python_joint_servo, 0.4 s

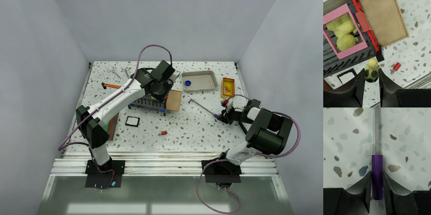R joints -30 94 43 -27 -50 -75, 289 -350 19, 49 59 -64, 76 -64 0, 18. L joints -46 106 107 -61 -6 -7, 307 10 213, 43 -27 -86, -59 -81 -4, 20. Camera -113 11 860, 49 0 -87, 0 -100 0
right.servo_j([-0.532, 1.642, 0.745, -0.475, -0.879, -1.306])
right.gripper.move(0.018)
left.servo_j([-0.799, 1.841, 1.866, -1.068, -0.103, -0.130])
left.gripper.move(0.020)

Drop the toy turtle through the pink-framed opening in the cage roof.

right.gripper.move(0.000)
left.servo_j([-0.681, 1.926, 1.979, -0.999, -0.053, -0.086])
left.gripper.move(0.000)
